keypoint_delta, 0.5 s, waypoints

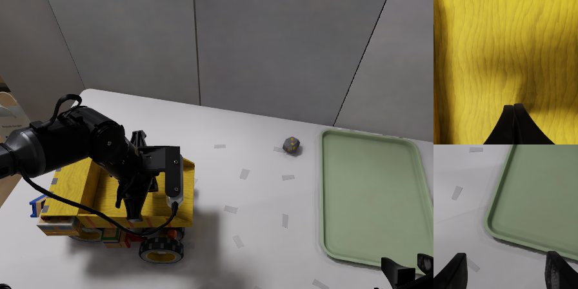R 275 478 158, -7 70 71, 100 0 10, 51. L -125 542 326, 18 96 20, 6 19 -98, 0. Camera 693, 0 78 62, 100 0 0

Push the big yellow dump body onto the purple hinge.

R500500500505500500496500500 L500507499497501496497501496
